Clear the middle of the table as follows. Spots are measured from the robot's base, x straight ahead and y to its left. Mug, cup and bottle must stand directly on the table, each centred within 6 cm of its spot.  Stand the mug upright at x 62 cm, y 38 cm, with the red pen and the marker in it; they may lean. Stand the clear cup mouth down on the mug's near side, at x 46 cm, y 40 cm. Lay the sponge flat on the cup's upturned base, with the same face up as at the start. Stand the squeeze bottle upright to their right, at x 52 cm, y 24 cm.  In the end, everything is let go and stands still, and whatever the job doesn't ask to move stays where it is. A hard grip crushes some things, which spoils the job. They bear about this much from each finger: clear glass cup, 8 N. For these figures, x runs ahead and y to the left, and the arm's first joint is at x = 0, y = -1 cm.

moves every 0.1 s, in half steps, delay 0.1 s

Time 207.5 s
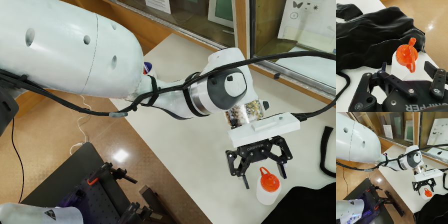C551 R518647280513567427402497480088e427523289

R515518494500496494500
R514516496500494494500
R514516496500494494500
R514516496500494494500
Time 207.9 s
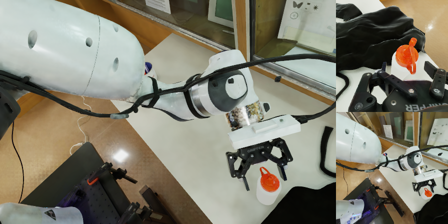C551 R518647280514567427402497479088e428523289

R510516495500496494500
R506512496
R501506498
hold
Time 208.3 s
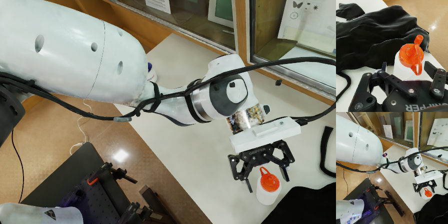C551 R519649279516567428403500478088e428524289

R499496502
R499494502
R499494502
R499494502
R499494502
R499494502
